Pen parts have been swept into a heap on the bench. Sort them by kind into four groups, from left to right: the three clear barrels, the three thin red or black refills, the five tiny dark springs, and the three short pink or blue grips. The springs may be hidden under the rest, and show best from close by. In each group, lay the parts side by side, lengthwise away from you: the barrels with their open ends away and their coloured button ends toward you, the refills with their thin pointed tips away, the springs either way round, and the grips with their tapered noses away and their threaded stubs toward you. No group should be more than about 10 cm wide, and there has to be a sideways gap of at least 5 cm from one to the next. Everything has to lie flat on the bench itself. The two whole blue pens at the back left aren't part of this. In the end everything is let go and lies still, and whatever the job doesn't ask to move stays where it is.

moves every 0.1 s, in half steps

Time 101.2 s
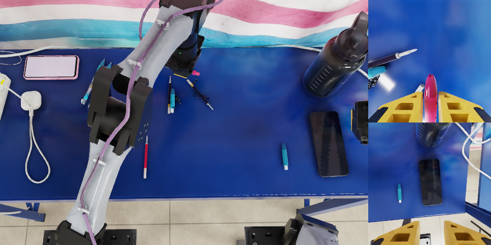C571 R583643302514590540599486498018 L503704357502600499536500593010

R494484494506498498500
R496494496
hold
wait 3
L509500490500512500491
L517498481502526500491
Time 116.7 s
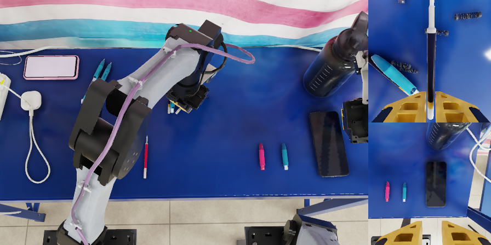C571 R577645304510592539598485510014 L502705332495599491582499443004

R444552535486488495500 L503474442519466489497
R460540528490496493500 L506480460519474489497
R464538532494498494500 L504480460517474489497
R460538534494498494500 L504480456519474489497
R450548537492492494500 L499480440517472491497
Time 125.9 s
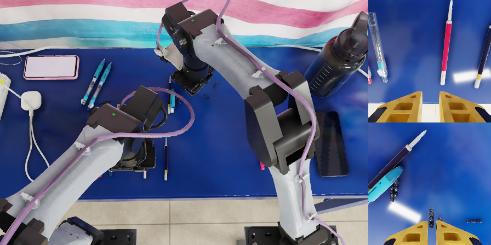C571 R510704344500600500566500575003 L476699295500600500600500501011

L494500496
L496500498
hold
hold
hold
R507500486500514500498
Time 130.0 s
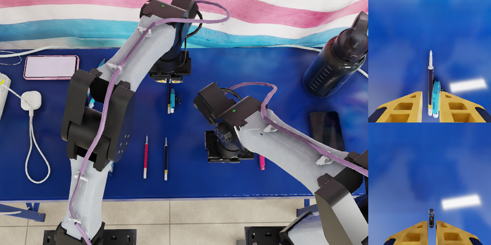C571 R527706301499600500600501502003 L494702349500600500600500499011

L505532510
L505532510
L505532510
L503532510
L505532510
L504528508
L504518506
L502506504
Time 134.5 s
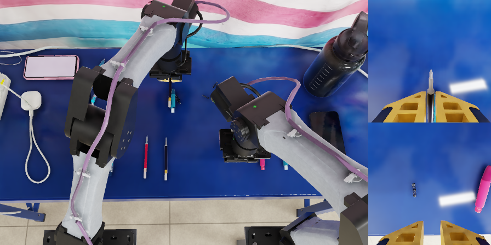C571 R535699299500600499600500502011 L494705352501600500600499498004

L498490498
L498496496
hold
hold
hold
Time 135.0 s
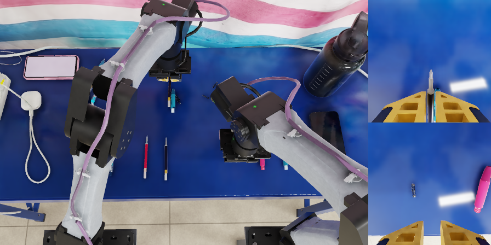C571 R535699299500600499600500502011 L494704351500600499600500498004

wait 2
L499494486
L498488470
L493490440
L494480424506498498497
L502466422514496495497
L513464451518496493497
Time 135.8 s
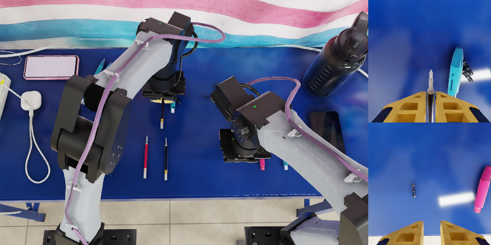C571 R535699299500600499600500502011 L490706336497600492600503497004

L512472455518494493497
L509482448516494493497
L502488426512494495497
L507482444512494495497
L509480448514494493497
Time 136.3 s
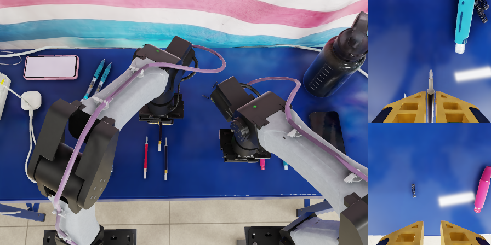C571 R535699299500600499600500502011 L489704322497600494600502497004

L507484444514492493497
L502490430512492495497
L505496442512492495497
L508504460512492493497
L507518480512492493497
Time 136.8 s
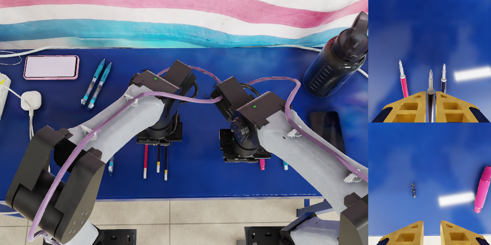C571 R535699299500600499600500502011 L488705309498600495600502498004

L506528492510494495497
L506526498510494493497
L508524500512496493497
L506522498510496495497
L506518498510496495497
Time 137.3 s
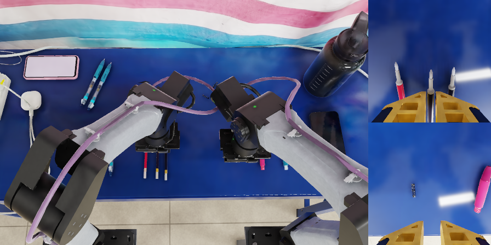C571 R535699299500600499600500502011 L487710307498600496600502499004

L508514500510496495497
L506514500508496494497
L506510500508496494497
L506508500508496496497
L506506500508496496514
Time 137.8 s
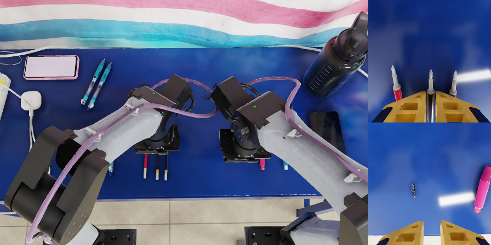C571 R535699299500600499600500502011 L487712307499600497600501500005

L504506498506498496507
L504504498506498496500
L506504496506498494500
L504494498504498496500
L504484498
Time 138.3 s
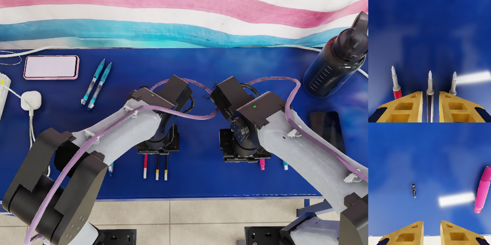C571 R535699299500600499600500502011 L487712307499600498600501500011

L504462498
L504440498
L488420493
L474410493504496496500
R492500508500500500511 L445432481
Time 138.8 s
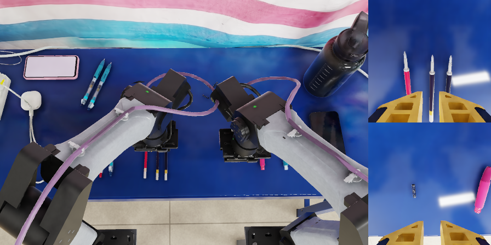C571 R535699300500600499600500502013 L486703307501600501600499501011

R483502513500500500511 L421458472
R479502519500500500507 L410480465
R483510513 L428494460494506502500
R469516524494502498500 L442496465494508502500
R450518535492502496500 L451494473496510500500
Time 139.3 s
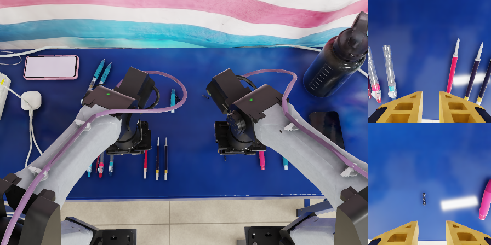C571 R531697305498600502600502502021 L472700304500600501600500504011

R433518550494502498500 L447494473498508500500
R448518537494502498500 L457494474498506500500
R450520533494504498500 L471494476498508500500
R448520535492504496500 L479496479498508500500
R436522545490504495500 L479496481496506500500
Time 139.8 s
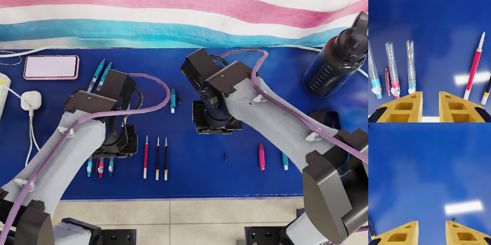C571 R518697317496600504600504502021 L466700302500600500600500503011

R452524529490504493500 L481496481
R457526522486504493500 L489496483
R457526520484504491500 L495496484
R444528529484504491500 L495496484
R461532514485502489500 L495496484
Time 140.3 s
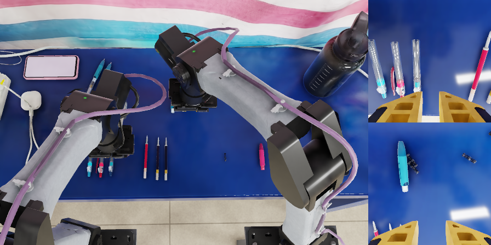C571 R505696329494600507600506501021 L464700302500600500600500502011

R466534506483502489500 L495496484
R472534502481504487500 L497496488
R470532508483504489500 L498498492
R474536503483502487500 L500500496
R491538485481502487500
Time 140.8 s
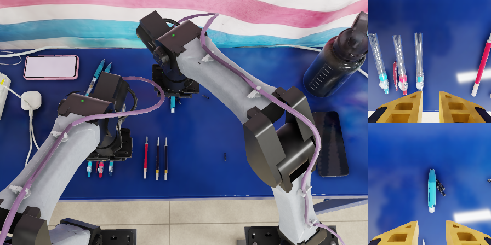C571 R496696337493599508600507501021 L463699300500600499600500501011

R497546480481502487500
R501554476481502487500
R499556478481502487500
R497556480483502489500
R499552478483502489500
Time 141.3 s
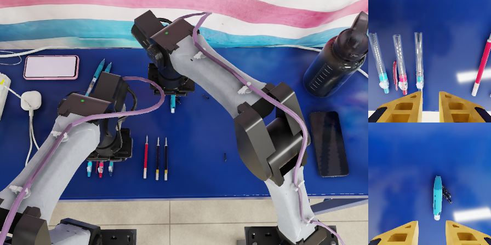C571 R495699338495600506600505500021 L463699300500600499600500501011

R503550476485502489500
R505552474484502491500
R505556472484500491500
R507556472484500491500
R507556472484500491500
R505554474484500491500
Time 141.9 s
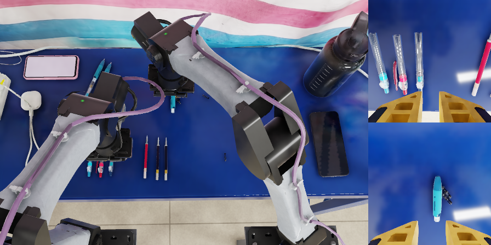C571 R495700338495600505600505499021 L463699300500600499600500501011

R505552474486500491500
R505552476486500491500
R505548476486500491500
R501530484490502495500
R500510492
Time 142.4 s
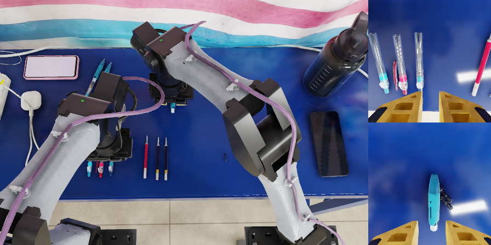C571 R496707335500600500600500499021 L463699300500600499600500501011

R498498496
R500496498
R500496498
R500496500
R500496500
R500496500
R502496500
R502496500
R502496500
R502496500
R500498496
R498502494
R498506494
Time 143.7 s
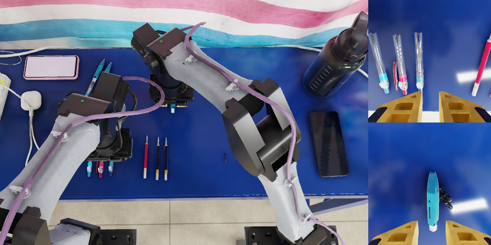C571 R496708334500600498600500499021 L463699300500600499600500501011

R496506496
R496506498
R494508502
R494508504506498504500
R492506506506498504500
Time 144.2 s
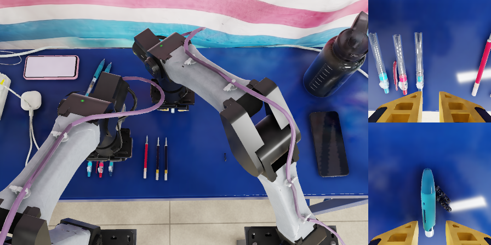C571 R497711333502600497600498499021 L463699300500600499600500501011

R492504506506498504500
R490500507506498504500
R492502506506498504500
R492506506506498504500
R492510504506498504500
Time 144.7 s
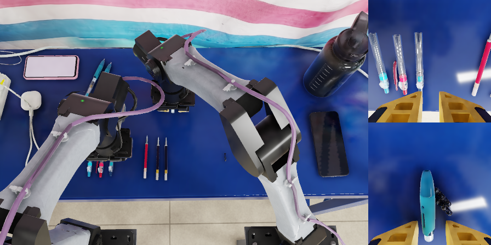C571 R497711333501600497600499499021 L463699300500600499600500501011

R492514506506498504500
R492514504
R492512504
R494512504502498502479
R494514502502498500479
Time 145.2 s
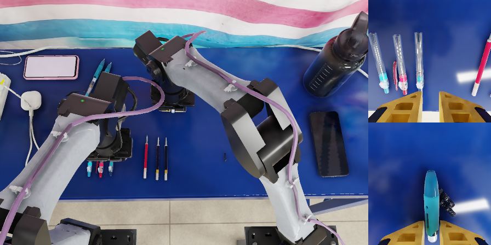C571 R496711333499600498600501499009 L463699300500600499600500501011

R496512502502498500491
R496512502502498500491
R498500500502498500491
R496490502
R494464506
R489438509
R487438511
R494450508
R506472496496500496491
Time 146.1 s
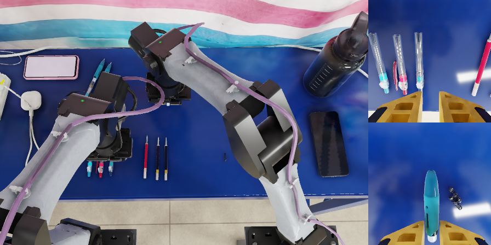C571 R494706335497600501600503499010 L463699300500600499600500501011

R511482491494500494491
R508482494496500496491
R504480498
R504484500
R504490498
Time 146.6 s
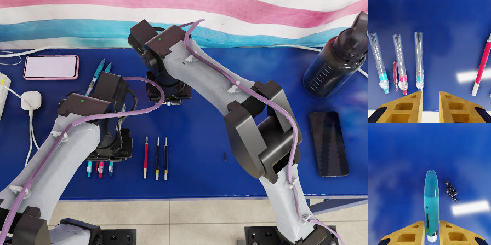C571 R494704335498600500600502499010 L463699300500600499600500501011

R504498496
R504502498
hold
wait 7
R514502495
R529502488
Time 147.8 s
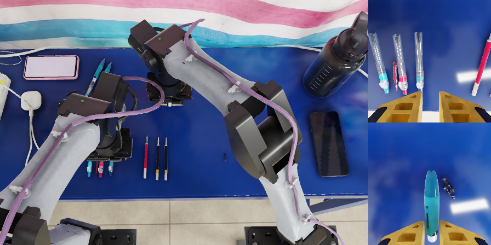C571 R495704333499600498600501499010 L463699300500600499600500501011

R554502473
R568488466506498502491
R574468474512498509491
R550460495517498511491
R548468495517498511491 L508500506502492500514
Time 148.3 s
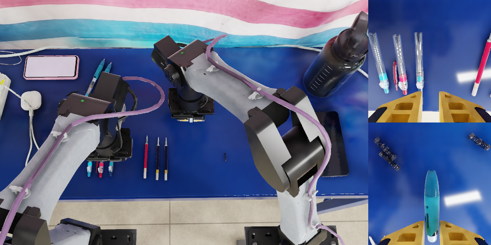C571 R508706324503600494600497499010 L463699300500600499600500501014

R555480487514496509491 L515500511502484500514
R574486472512496507491 L521500517502476500508
R559482485512498507491 L519500517500478500500
R555480487514498509491 L536500534500476500500
R557482485514496509491 L553500549500472500500
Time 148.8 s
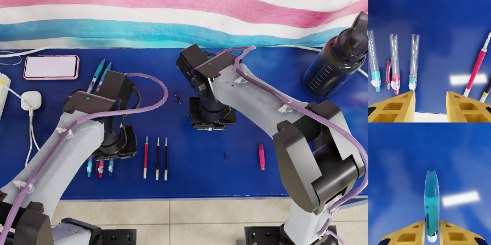C571 R521705318502600495600498500010 L466699302500600499599500513024

R574488472512496507491 L569500560502468500500
R557486479512496507491 L555502549502470500500
R555486481512496507491 L554502547502468500500
R559490479512494507491 L556504547500466500500
R576492468512496505491 L567504556500464500500
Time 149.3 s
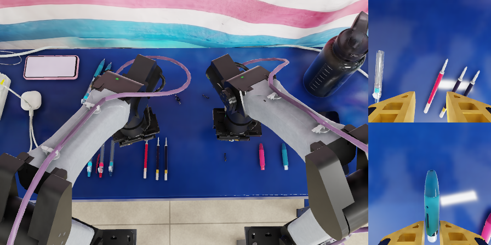C571 R534704311501600495600499500009 L477699311500600500596500529024

R559492477512496505491 L554504545500470500500
R555490477512494505491 L554504543498468500500
R559494477510494503491 L558506545498466502500
R576498466510496503491 L569508552496464502500
R557496475510494503491 L552510533496472504500
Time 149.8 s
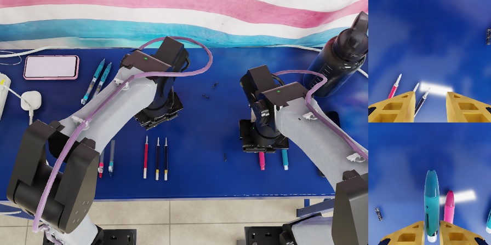C571 R547703305500600497600500498009 L490699322503600503589496545024

R547500476510492503491 L549510529494470504500
R543506478508492500491 L550510531492466506500
R550512473506494500491 L564512541492464506500
R541514482508496500491 L568514542492462506500
R529516490510494501491 L564516535490460507500
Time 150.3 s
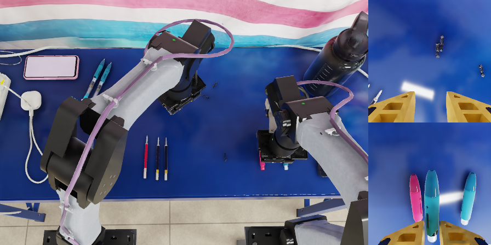C571 R556705300500600496600500500009 L502698333504600505579494561024

R520518495510492501491 L560516533488460507500
R514512501510494503491 L557518529488460507500
R508504506512496503491 L547522521485462509500
R504500508512498503491 L537522512485466509500
R502500506512498501491 L530524504485470509500
